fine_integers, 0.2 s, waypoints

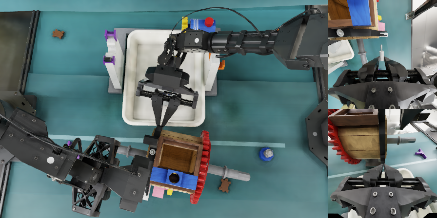R 8 22 75, -87 18 -47, 20 98 1, 0. L -135 125 132, -4 -20 -98, -98 22 0, 13. Camera -176 0 785, 30 2 -95, 3 -100 -1
809,2201,7455,-1949,-20517,-1344,0,-13525,12499,13195,18595,-23211,1940,1308

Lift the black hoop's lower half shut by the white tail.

819,2220,7463,-1959,-20533,-1349,0,-14717,10938,13065,18432,-23193,2197,0
